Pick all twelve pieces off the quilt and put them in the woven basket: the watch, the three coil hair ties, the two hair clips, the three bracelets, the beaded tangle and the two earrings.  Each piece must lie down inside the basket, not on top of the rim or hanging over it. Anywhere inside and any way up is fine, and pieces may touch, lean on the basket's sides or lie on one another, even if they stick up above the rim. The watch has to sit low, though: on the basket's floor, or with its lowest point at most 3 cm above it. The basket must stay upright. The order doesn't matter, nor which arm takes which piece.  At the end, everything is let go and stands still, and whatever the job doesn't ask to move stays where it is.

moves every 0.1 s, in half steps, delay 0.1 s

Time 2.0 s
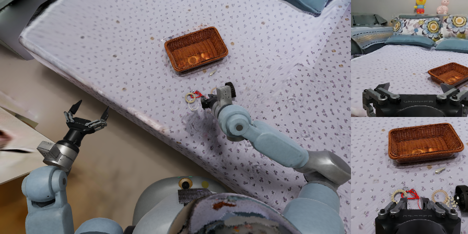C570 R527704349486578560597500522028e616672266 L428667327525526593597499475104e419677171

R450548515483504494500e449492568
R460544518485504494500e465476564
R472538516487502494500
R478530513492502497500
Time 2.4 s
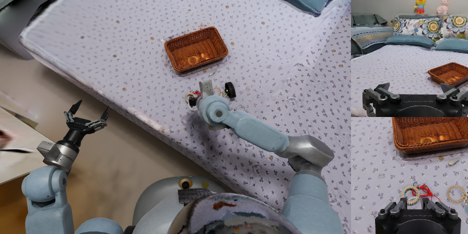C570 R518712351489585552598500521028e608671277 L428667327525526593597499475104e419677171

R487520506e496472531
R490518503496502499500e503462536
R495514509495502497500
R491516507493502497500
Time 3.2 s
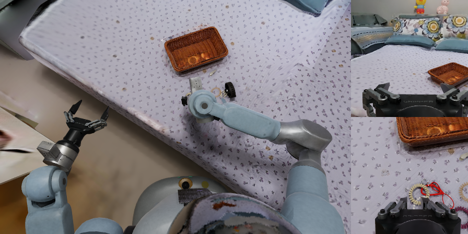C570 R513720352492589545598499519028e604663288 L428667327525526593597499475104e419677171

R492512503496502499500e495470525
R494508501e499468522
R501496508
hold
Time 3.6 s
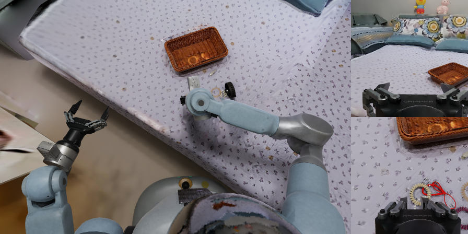C570 R512721353493590544598499518028e603659291 L428667327525526593597499475104e419677171

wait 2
R498506502
R497512505
R499510504e506468515
R499510504e507458521
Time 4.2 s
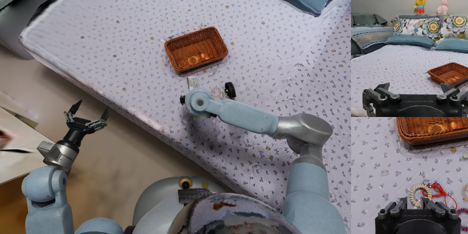C570 R510723353492590543598500518028e603658292 L428667327525526593597499475104e419677171

R504508512
R503508508
R501510504e502472514
R497512505e500466516
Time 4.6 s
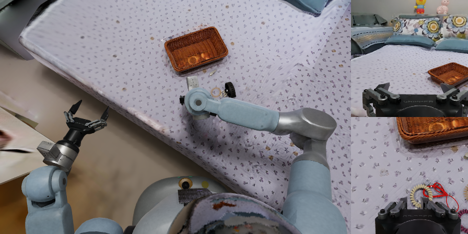C570 R510725354493590543598499518028e603653294 L428667327525526593597499475104e419677171

R503506508
R501508508
R497512507
R499510504e499480510
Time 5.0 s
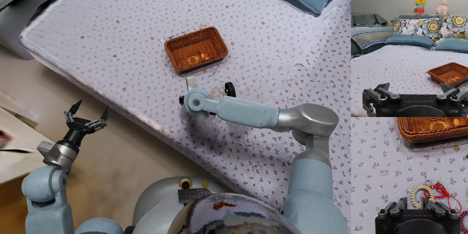C570 R511726355493590544598499518028e602650296 L428667327525526593597499475104e419677171

R500512502e499476510
R501510508
R499508504
R498508502
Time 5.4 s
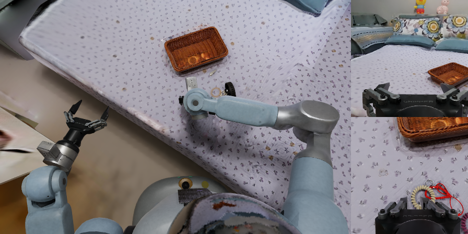C570 R510728356493590544598499518028e602647298 L428667327525526593597499475104e419677171

R500510500
R502512500e501490504
R500512498e501488506
R500508502
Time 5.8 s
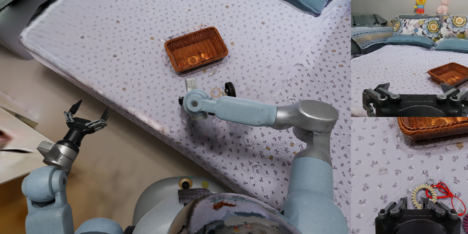C570 R510730356493590543598499518028e601647298 L428667327525526593597499475104e419677171

R500510500
R500510500
R500512500
R500514500
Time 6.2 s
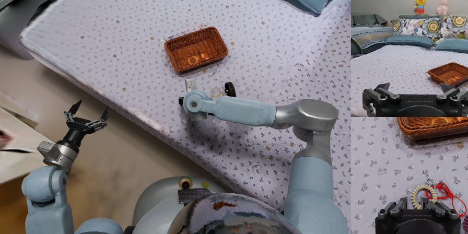C570 R510731356493590544598499518028e601646299 L428667327525526593597499475104e419677171

R500500500
R500500500500500500500
hold
hold
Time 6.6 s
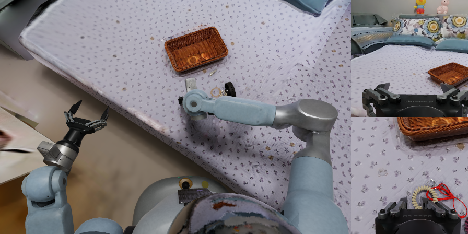C570 R510731357493589544598499518028e601646299 L428667327525526593597499475104e419677171

R500502498500500500473
R500502498500500500473
R500502500500500500484
R500502500500500500491
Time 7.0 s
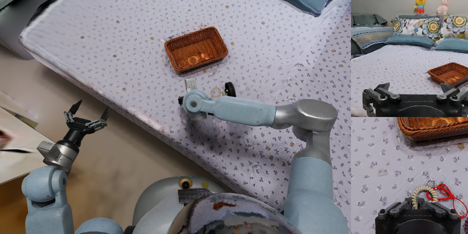C570 R510731357493589544598499518011e601646299 L428667327525526593597499475104e419677171

R500502498500500500491
R500502498500500500491
R500486500
R500470500
R498444502
R501428504
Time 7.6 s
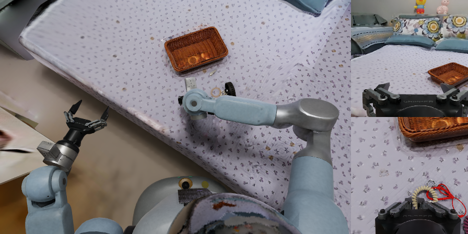C570 R510727356493590544598499518011e601645299 L428667327525526593597499475104e419677171

R499450504
R498482502
hold
hold
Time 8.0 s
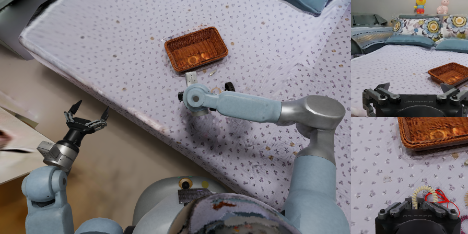C570 R509720357493589545598499518011e602641300 L428667327525526593597499475104e419677171

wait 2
R504486526
R503472550502500500491
R502460570506500501491
R499462567507498503491
R502466568e490462516
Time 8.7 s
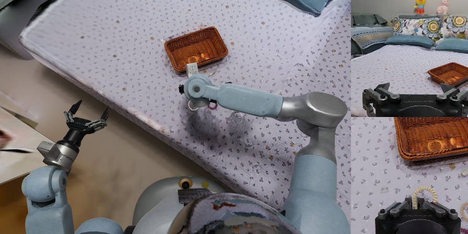C570 R510716366492589546598499519011e601639301 L428667327525526593597499475104e419677171

R502470570504502501491e484460518
R503472574506500499491
R504480572
R505484574504500501491
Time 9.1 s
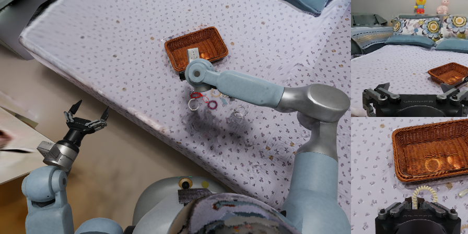C570 R510710381491587548598499520011e598633304 L428667327525526593597499475104e419677171

R505484576
R505490574504502501491e472474516
R503490576506502501491e470472516
R509498576
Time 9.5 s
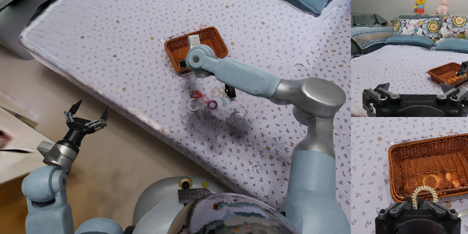C570 R510708393489586550598500521011e594630307 L428667327525526593597499475104e419677171

R507504574504500499491
R507512574
R508518570504500499491e458488514
R509528565506502499491e455492512
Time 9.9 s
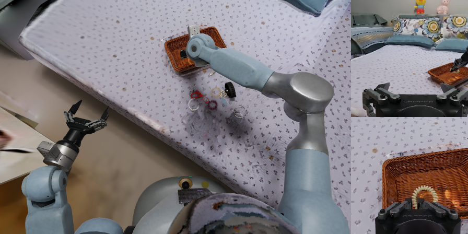C570 R510710407489585552598500522011e586629309 L428667327525526593597499475104e419677171

R511534565506502499491
R507540551
R510542539502502500491
R508536529
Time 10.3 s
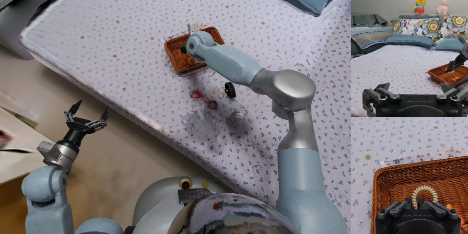C570 R511718420488583555598499522011e577630311 L428667327525526593597499475104e419677171

R505518518
R504514514e484494502
R500516514502500500491e482494503
R502516514
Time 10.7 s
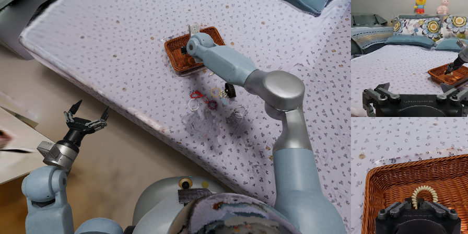C570 R511723422489583555598499522011e573632311 L428667327525526593597499475104e419677171

R502512512
R501512510502500502491
R499512508
R501514508
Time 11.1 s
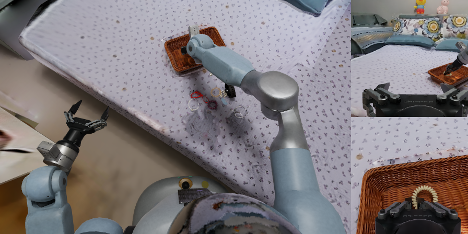C570 R512725424488582556598499522011e570633312 L428667327525526593597499475104e419677171

R499512508
R499506504500500500514
R498502502500500500514
R498500500500500500511
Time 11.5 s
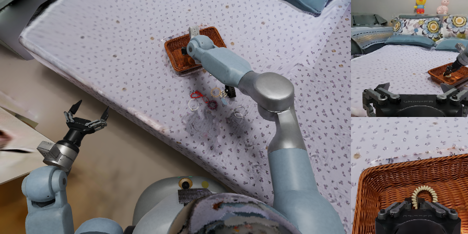C570 R512727425488582556598499521016e569634311 L428667327525526593597499475104e419677171

R498500500
hold
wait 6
R508476489
R517452477498498498500
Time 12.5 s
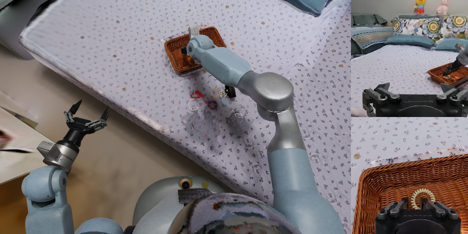C570 R512727425488582556598499521023e570633311 L428667327525526593597499475104e419677171

R521434475
R516434471498496500500
R519446461496494501523
R525450460498496500523
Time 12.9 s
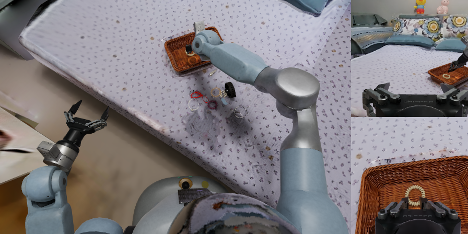C570 R518715418488584554597499523030e583625310 L428667327525526593597499475104e419677171

R530460455498498500516e561452485
R529468451498496500500e558450484
R539478450498496498500
R541488446
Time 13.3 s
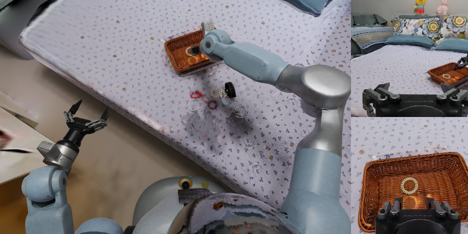C570 R525709410488584552597499524046e594618308 L428667327525526593597499475104e419677171

R538494444496496499500
R536496444496496499500e551470475
R541496446e549468473
R541500446498496500500
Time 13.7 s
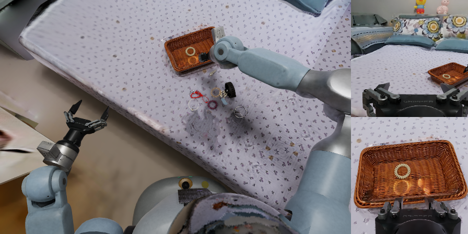C570 R533708399488586550597499526046e605614302 L428667327525526593597499475104e419677171

R540502444
R541500446496498499500
R539502446e542478468
R539500446498496500500
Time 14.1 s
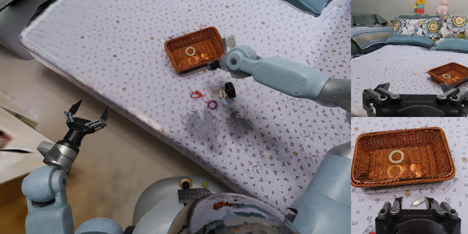C570 R542709389488587548596499527046e616611296 L428667327525526593597499475104e419677171

R542504443496496499500
R543504445
R539502446498498500500
R541504446496498501500e538482458
